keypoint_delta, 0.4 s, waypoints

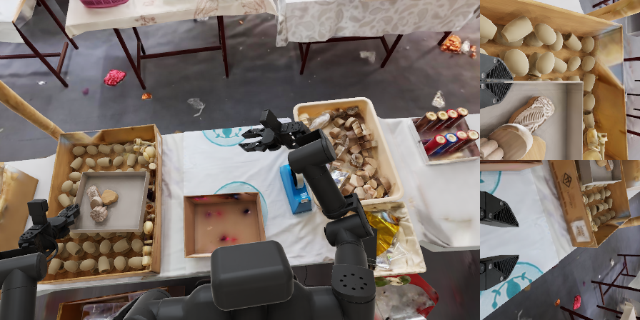R -1 955 512, -76 61 23, 30 1 95, 37. L -631 1044 279, -1 71 70, 100 0 1, 2. Camera 1185, -2 91 41, 100 2 0

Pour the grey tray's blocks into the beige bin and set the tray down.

R500500500499500496502500504 L513449508495493506504494506
